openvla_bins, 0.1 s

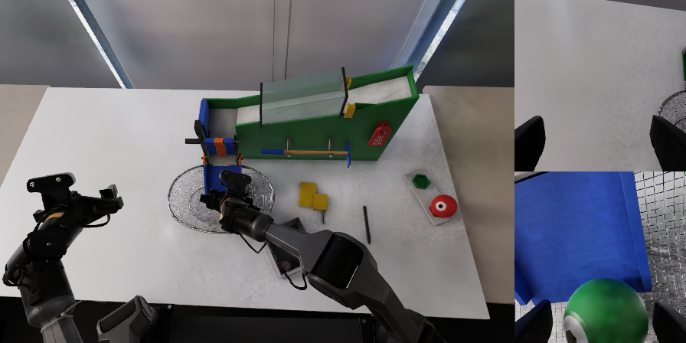R -83 83 896, -15 -7 99, 96 24 16, 75. L -360 48 670, -11 -38 92, 99 -15 6, 81. Camera 875, -2 -46 -89

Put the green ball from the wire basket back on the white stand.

128 128 128 128 128 128 191 128 128 128 128 128 128 207
